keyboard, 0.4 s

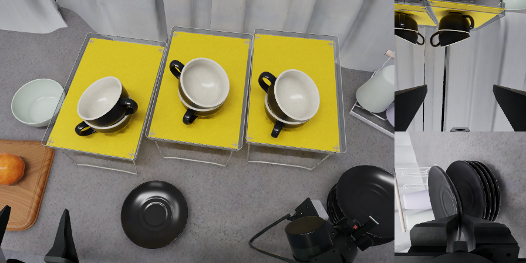R 299 644 102, 64 55 54, -41 83 -36, 5. L -244 462 87, 8 13 99, -99 7 7, 90. Camera 752, -2 90 43, 100 2 0

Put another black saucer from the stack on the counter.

R> r1 x5
